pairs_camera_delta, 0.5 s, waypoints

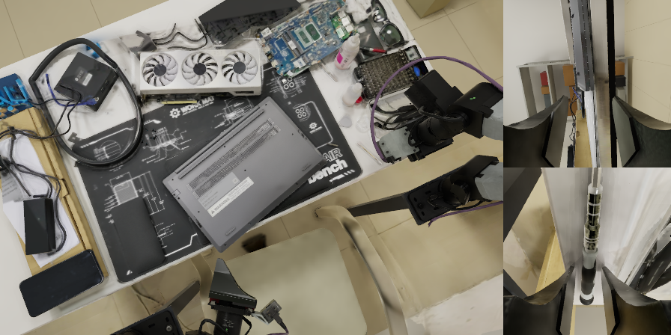R 414 -70 829, 0 19 98, -41 -90 18, 28. L -65 221 774, 17 -94 29, -3 29 96, 48. Camera 812, 0 -19 -98

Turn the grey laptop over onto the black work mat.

R: position x=-21 y=-2 z=-78 rotation rx=+6.0 ry=-2.6 rz=-4.0 grip=+1 | L: position x=-1 y=+0 z=+0 rotation rx=+0.2 ry=-0.3 rz=-0.1 grip=-1
